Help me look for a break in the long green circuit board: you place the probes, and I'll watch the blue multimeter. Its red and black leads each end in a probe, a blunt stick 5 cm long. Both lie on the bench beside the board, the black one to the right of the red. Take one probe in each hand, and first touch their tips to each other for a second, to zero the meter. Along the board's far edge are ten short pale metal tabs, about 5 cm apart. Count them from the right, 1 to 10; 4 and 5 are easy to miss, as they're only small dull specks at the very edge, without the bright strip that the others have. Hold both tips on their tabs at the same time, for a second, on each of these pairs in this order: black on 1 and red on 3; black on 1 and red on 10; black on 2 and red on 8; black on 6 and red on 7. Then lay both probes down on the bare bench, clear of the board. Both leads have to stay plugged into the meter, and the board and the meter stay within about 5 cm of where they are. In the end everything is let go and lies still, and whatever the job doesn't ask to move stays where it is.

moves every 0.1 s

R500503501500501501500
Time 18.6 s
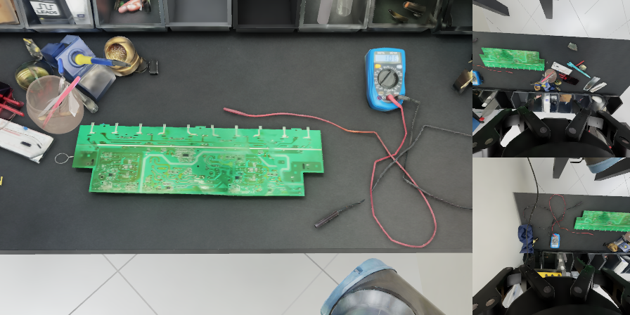C563 R586607344499588547400500499087 L404605343500587549400501498088

R499510503498502503500
R497522507496505507500
R494534510494507511500
R490546511492510514500
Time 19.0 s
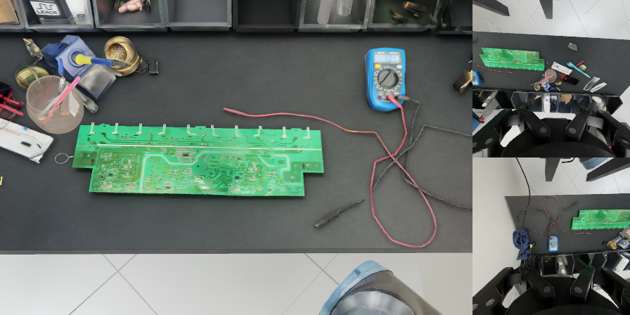C563 R585616347494590542401490506087 L404605343500587549400501498088

R486555511490512516500
R481564510487515517500
R477570507485516517500
R471575503482517517500
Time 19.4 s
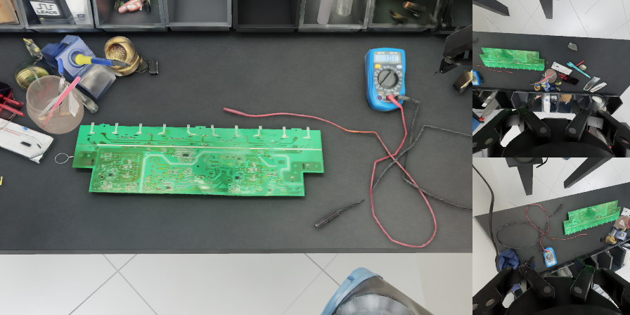C563 R578639350481594529408473527087 L404605343500587549400501498088

R466577497480518516500
R462579491478519515500
R459577484477519512500
R458574478476519510500
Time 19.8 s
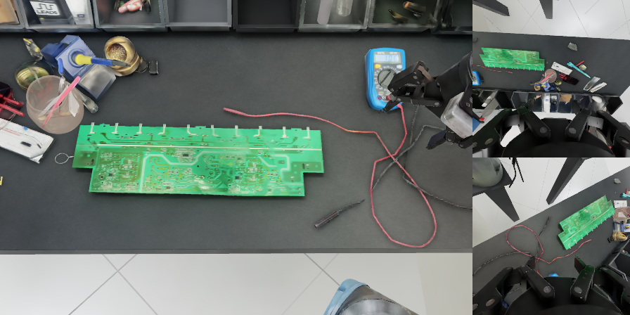C563 R564667346469595509423469556087 L404605343500587549400501498088

R458569473476518508500
R459564468477517506500
R462557466478516504500
R466549465479514502500
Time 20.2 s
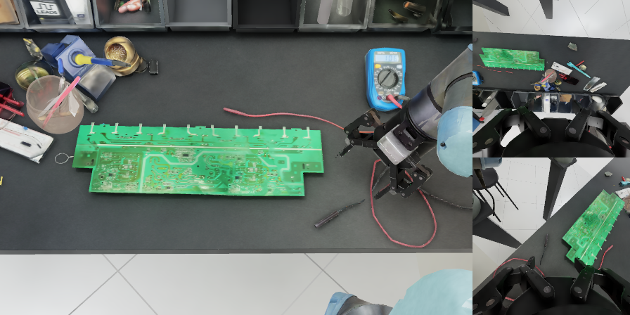C563 R551688336462592491437482576087 L404605343500587549400501498088

R471541467482512501500
R476532470485509500500
R483523477489507500500
R490514486493504500500
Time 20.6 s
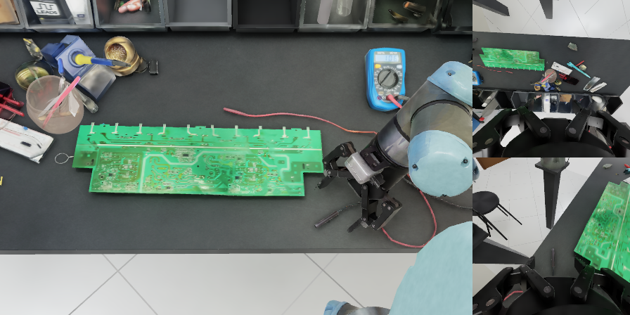C563 R542701324460589477448499586087 L404605343500587549400501498088

R496506494497502500500
R498502498
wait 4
L502501502500501501500
L507504509499505502500
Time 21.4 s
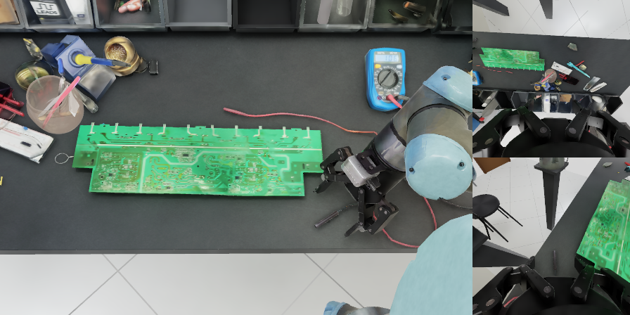C563 R541702323459588476449500586087 L404605343500587549400501499088

L516509519497510504500
L526516529495516507500
L536521537494520509500
L544528543494525510500
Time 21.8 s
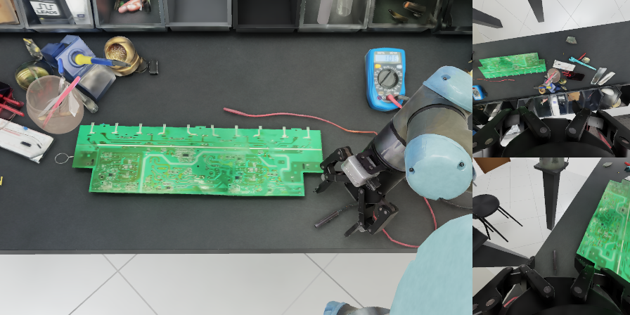C563 R541702323459588476449500586087 L414611354502590543402493519088

L552535548493529511500
L559543549492533512500
L567551548491535513500
L572559545491537513500
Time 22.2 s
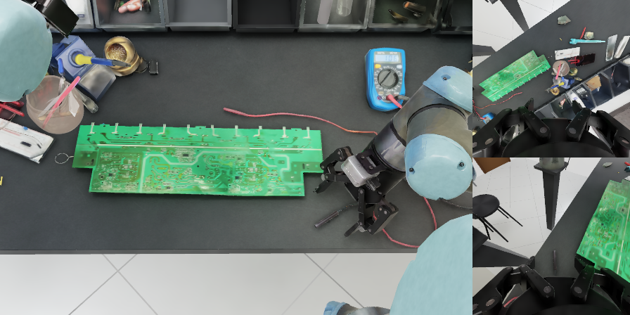C563 R541702323459588476449500586087 L435627371503595532420483558088

L576566540491538513500
L577572534491539512500
L577577527491539511500
L575581520490539510500
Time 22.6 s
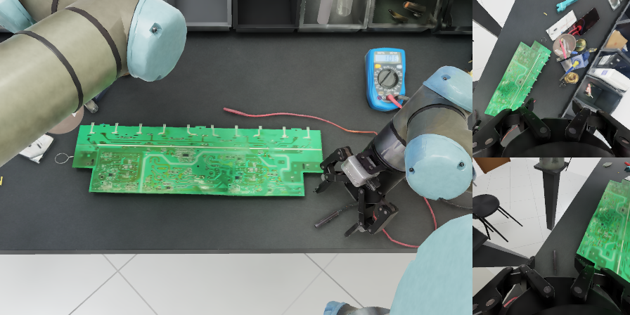C563 R541702323459588476449500586087 L462654384501598519460483590088

L572582513491538510500
L566581506491536509500
L560578500492533507500
L551572495492530506500
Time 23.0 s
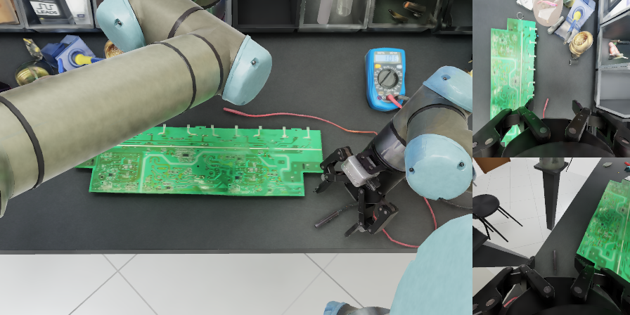C563 R541702323459588476449500586087 L485683386497600508505492600088

L543564493493526505500
L534553492494521504500
L525540493496515503500
L515525495498509502500
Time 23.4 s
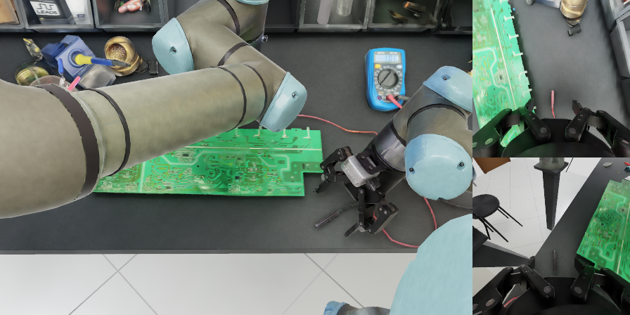C563 R541702323459588476449500586087 L497701383493600503529500596088

L507511498499504501500
L502503500
hold
hold
hold
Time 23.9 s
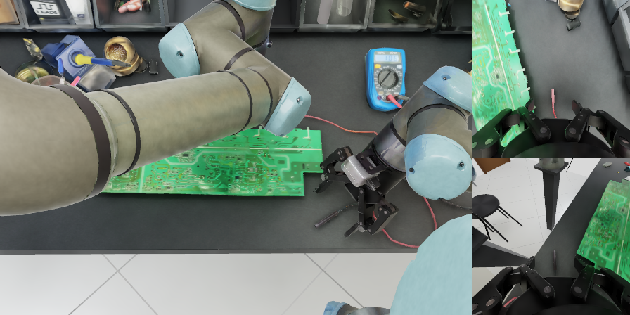C563 R541702323459588476449500586087 L498703383493600502531500595088

R501502500500499500460 L501503500500500500460
R501505501500499500460 L501506501500499500460
R501505501500499500460 L501505501500499500460
R500505501500499500460 L500505500500498500460
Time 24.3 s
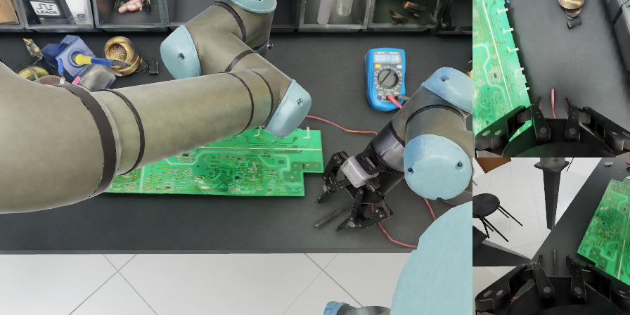C563 R541703323460588476449500586050 L498704383493600502531500595050

R500505500500499500476 L501504500500498500476
R500506500500498500485 L501506500500498500485
R501505500 L500507499
R501504500 L500504500500499499500
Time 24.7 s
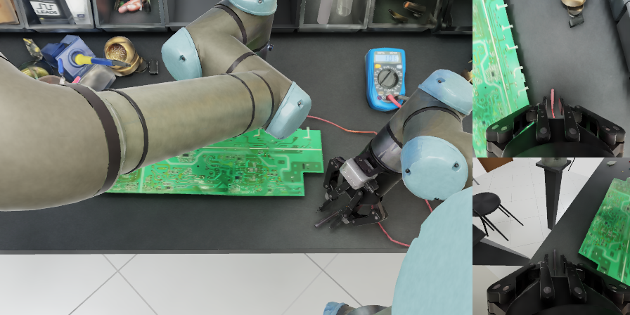C563 R541705323460588475447500585030 L498706383493600502529500596030

R501503501 L500504499
R501503501 L500504499
R501504501 L500505499500499501500
R501504500 L500505499
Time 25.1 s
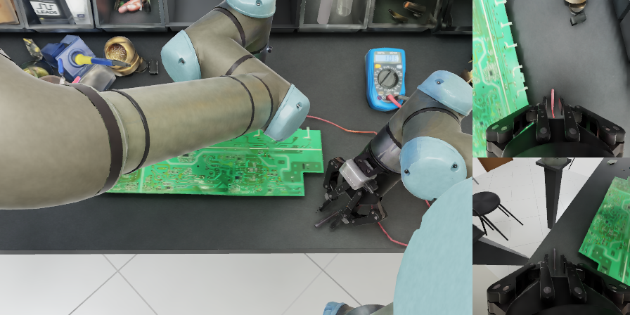C563 R541706324460588475447500585030 L498707383493600502528500596030

R500503500 L500504500
R501502500500499500500 L500503500
R501503501 L500503500
R501503501 L500503500500499500500
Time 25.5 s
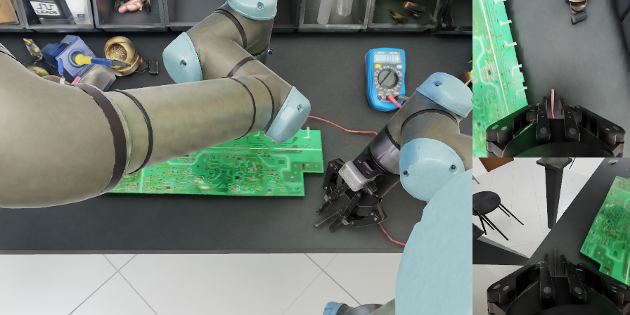C563 R541707324460588475446500584030 L498708383493600502528500596030

R501502501 L500503500
R501502501 L500503500
R500502500 L500503500
R500503500 L501503500
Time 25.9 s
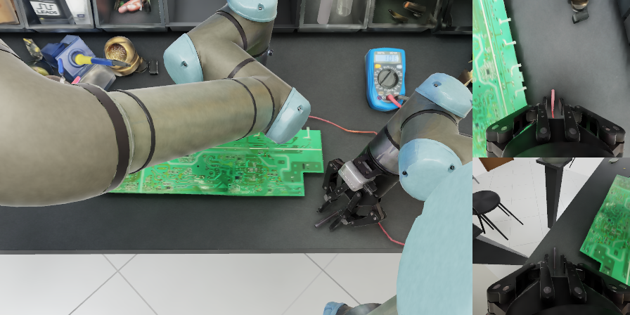C563 R541708324460588475446500584030 L498709383493600502527500596030

R500503500 L500503500
R501503501 L500504500
R501502501 L500503500
R501501500500500499470 L500502499500500500470
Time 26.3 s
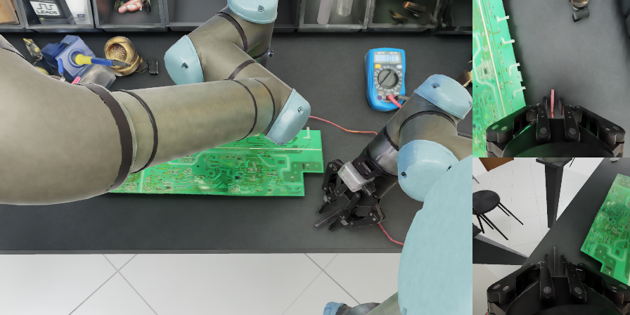C563 R541709324460588475446500584030 L499710383493600502527500596030

R501500500500500499470 L500501499500500500470
R500500500500500500471 L499501499500500500471
R500500500500500500487 L500500499500500500487
R500500500500500500494 L500500499500500500495
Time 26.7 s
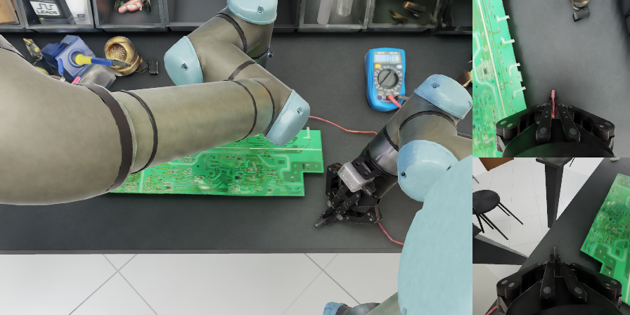C563 R541709324460588475446500584007 L498711383493600502527500596006

R500500500500500500494 L500500500500500500495
R500500500500500500494 L500500500500500500495
hold
hold
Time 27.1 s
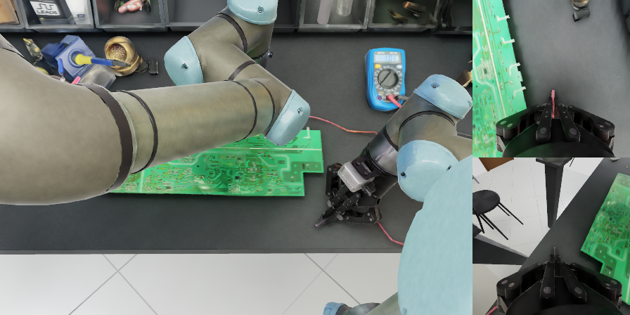C563 R541709324460588475446500584007 L499711383493600502527500596006

hold
hold
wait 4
R500500500500500500514
R500501500500500500507
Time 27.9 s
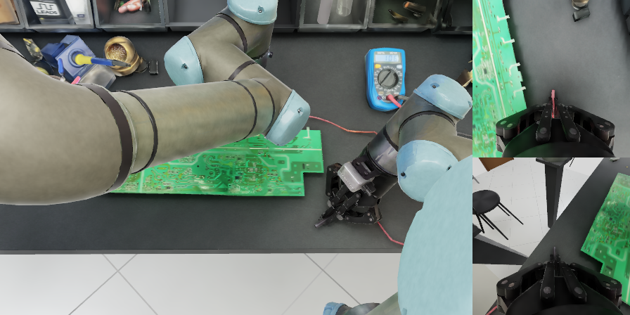C563 R541709324460588475446500584012 L499711383493600502527500596006

R500501500500500500507
hold
R501498499500500500486
R500500500500500500486
